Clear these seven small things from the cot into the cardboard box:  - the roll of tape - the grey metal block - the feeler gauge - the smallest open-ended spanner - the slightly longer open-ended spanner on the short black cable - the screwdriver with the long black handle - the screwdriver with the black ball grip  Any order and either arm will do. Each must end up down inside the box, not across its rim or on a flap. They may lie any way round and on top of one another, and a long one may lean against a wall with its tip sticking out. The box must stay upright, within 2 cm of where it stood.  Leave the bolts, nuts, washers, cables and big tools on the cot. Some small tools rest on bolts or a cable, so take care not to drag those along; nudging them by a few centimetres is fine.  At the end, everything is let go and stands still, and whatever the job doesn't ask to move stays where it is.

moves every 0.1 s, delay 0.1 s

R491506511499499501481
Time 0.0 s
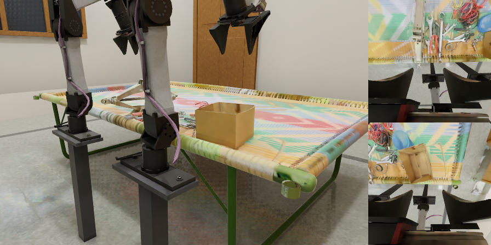C515 R535504440532589533571500430087 L442503538534589531568499427087

R482513521499498501481
R469522537498497502489
R461526545498498502500
R456526549498500502500
R456527549498502501500
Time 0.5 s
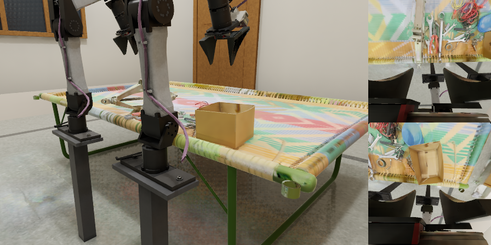C515 R522514456524592532579501438069 L442503538534589531568499427087

R457529550497502502500
R458534552496503503500
R459537553495503503500
R458536553496502502500
R458535553496501502500
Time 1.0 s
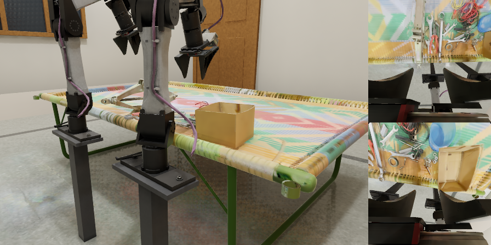C515 R502528479518594527583500444069 L442503538534589531568499427087

R458533555498501501500
R460532558500501501500
R460533557501500501500
R462539554500500501500
R464544552500499501500
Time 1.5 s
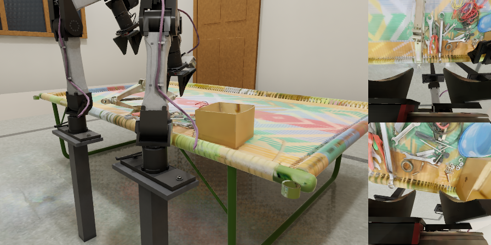C515 R484546500514597521585499448069 L442503538534589531568499427087

R469544544500500501500
R474542537500500501500
R483532526
R490525519503501500500
R494511512503501500500
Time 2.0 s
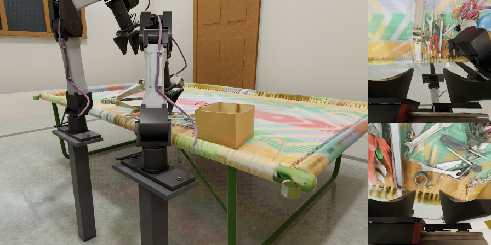C515 R475564512513597519586499449069 L442503538534589531568499427087

R496505505
R497505501
R497505501
R497505501
R497505501
R497505501
R497505501
R498504500
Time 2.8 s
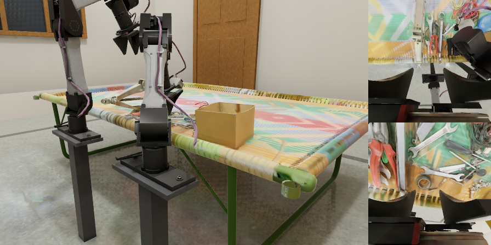C515 R475564514512597521586500449069 L442503538534589531568499427087

R500503500
hold
hold
R499506501
R498511502
R497515501
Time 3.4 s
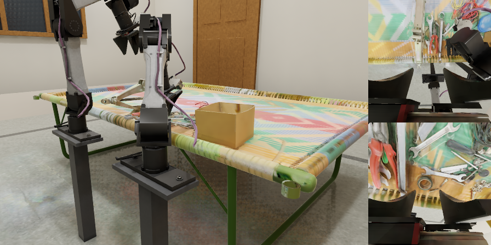C515 R474566514512597521586500449068 L442503538534589531568499427087

R496517500
R497517500
R498516499
R499516498
R500515497
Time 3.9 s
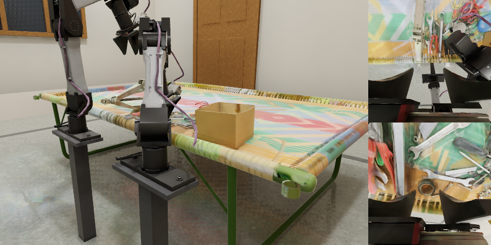C515 R473573515512597521586500449068 L442503538534589531568499427087

R501515497
R501516497
R501511498
R501510497
R501510497
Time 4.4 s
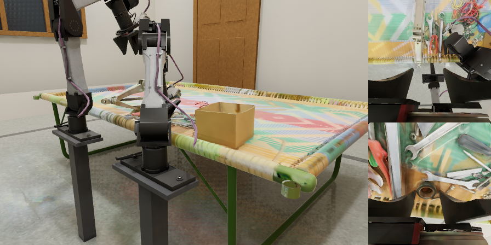C515 R472575514513597521586500449068 L442503538534589531568499427087

R501510497
R501510497
R501510497
R501510497
R501510497
R501510497
R501510497
R501510497
R501510497
R501510497
R501510497499500500460
R501510497499500500460
R500510495497500501460
R500510495497500501460
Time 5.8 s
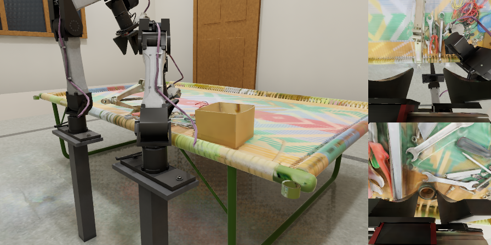C515 R473575515514596523586500449051 L442503538534589531568499427087

R500510495497500501460
R500510495
R500496498501500501490
R500481500505500501490
R501463502509500501490
R502445503513500502490
R513430492511500502490
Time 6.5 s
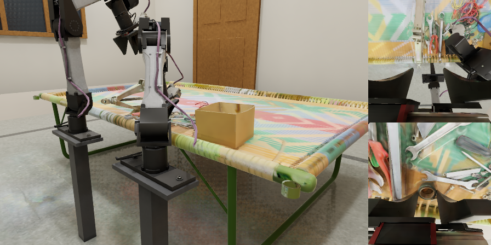C515 R473573514513596525586501449051 L442503538534589531568499427087

R524422479508500501490
R534426464502499501490
R542434457499499500490
R545442452498498500490
R544445451498497501490
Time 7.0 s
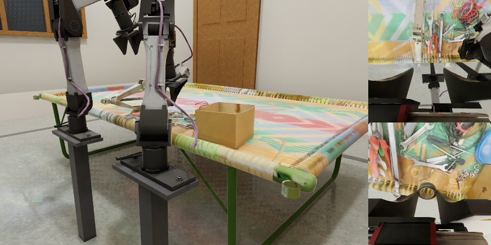C515 R485549500514596522584500446051 L442503538534589531568499427087

R546452448500496501490
R547459446501496501490
R549469442501495500490
R549477439501494500490
R549484438502494500490
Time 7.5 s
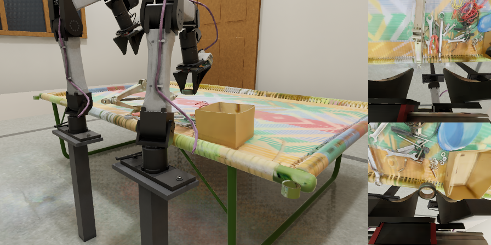C515 R507537478515597518582498443051 L442503538534589531568499427087

R548487438502493501490
R545495441503492501490
R543502445504491500490
R528521462504491500490
R514535479504491499490
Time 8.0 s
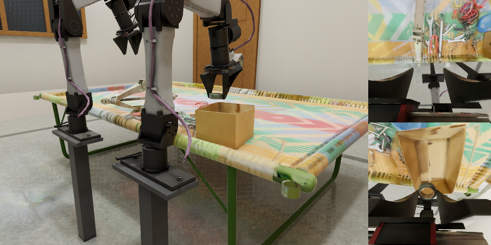C515 R528541454514597517581498441051 L442503538534589531568499427087

R501546490503491500490
R496549495503493501490
R496539497503495501490
R497532497502497501490
R498525498502498501490
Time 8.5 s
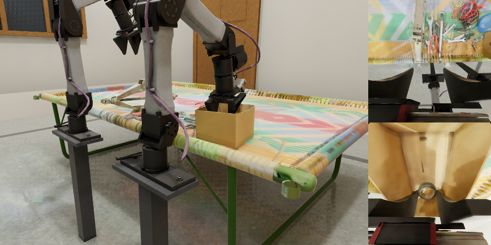C515 R528562452514597519584498446051 L442503538534589531568499427087

R498523498
R498513498
R499504499
R500499501502498501490
R501498501503498501490
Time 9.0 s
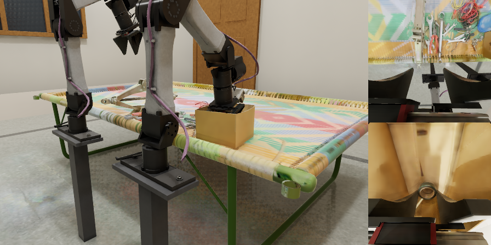C515 R527568452513597519585499447051 L442503538534589531568499427087

R501498501
R501498501
R500498501
hold
hold
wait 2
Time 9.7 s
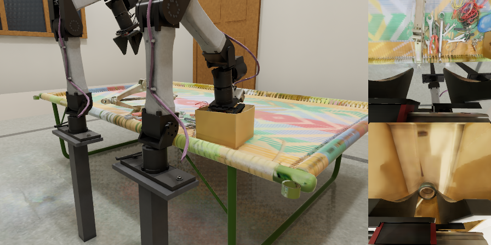C515 R527568452512597520585500447051 L442503538534589531568499427087

hold
hold
hold
hold
hold
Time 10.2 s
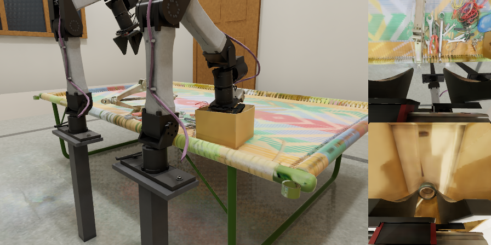C515 R527568452511597521585501448051 L442503538534589531568499427087

R501498500500500499514
R501498500500500499513
R500498500500500499511
R501497500
R501497500
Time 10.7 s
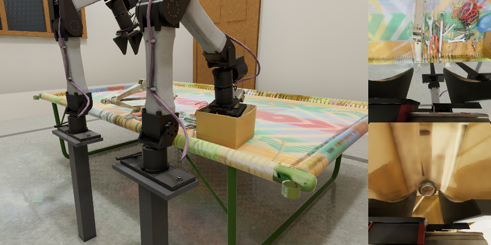C515 R527568452511597521585501448063 L442503538534589531568499427087

R501497500
R501482500
R501466500
R504441504
R509423509504500495500
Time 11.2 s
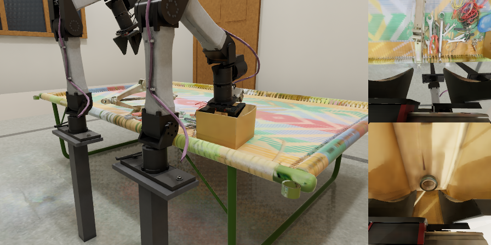C515 R525561449508598517585502448063 L442503538534589531568499427087

R507419522504494494473
R502424533503487494473
R494450551501476494485
R488477563497468495500
R484501566494464496500
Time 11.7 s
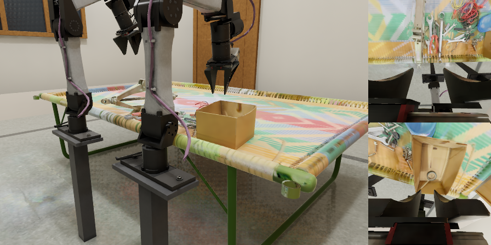C515 R524534464509597523594499467037 L442503538534589531568499427087

R485508565493462495500
R486516561495461493500
R486523559496461492500
R488540554497461492500
R490552552497460492500
